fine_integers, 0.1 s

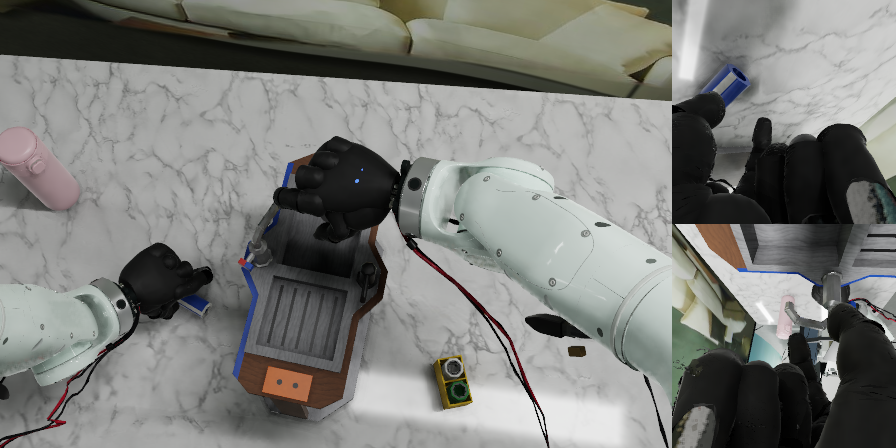R 452 26 360, -38 48 -79, -66 -74 -14, 33, tips 12 -127 190, 10 -167 187, -10 -138 116, 10 -132 107, 20 -121 92. L 429 234 53, -8 -19 -98, 89 -45 2, 39, tips -8 130 194, -4 179 198, -10 135 108, 3 134 100, 19 124 93. Camera 168 -31 1122, 34 3 -94, 8 -100 0
45185,2561,35957,-25283,8930,7730,3281,1152,-12746,18954,1024,-16686,18661,-1027,-13802,11589,1049,-13247,10721,2009,-12118,9216,42934,23378,5265,25598,15749,-2507,3886,-848,13012,19383,-429,17907,19844,-966,13474,10818,301,13400,10038,1937,12383,9252

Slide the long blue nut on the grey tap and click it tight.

45594,3902,36081,-26254,8349,7238,3528,1195,-12786,18931,1044,-16642,18636,-1027,-13803,11589,1043,-13248,10714,2010,-12117,9217,42323,23603,4135,25893,15946,-2360,4144,-846,13011,19383,-427,17904,19843,-967,13474,10818,301,13400,10038,1935,12385,9249
